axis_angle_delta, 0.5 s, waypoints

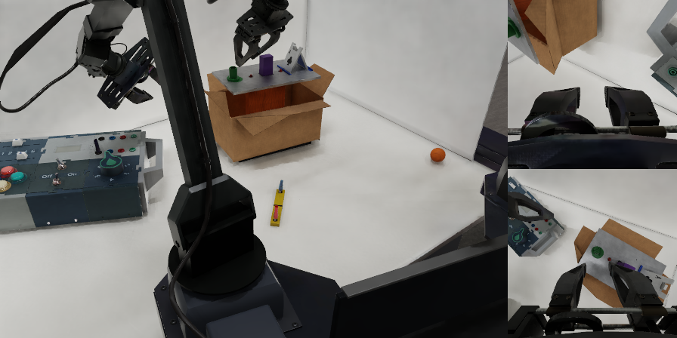R 467 60 248, 41 26 -88, 54 -84 0, 44. L 511 262 188, 52 -56 -65, -4 74 -67, 29. Camera -395 415 586, 76 -33 -56, -39 -92 0

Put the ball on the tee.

right position: -9.6 -15.8 -5.9; rotation: -0.75 0.12 0.65 28.7; gripper: 5.9
left position: 0.0 0.0 0.0; rotation: -0.30 0.06 0.95 0.1; gripper: 2.8
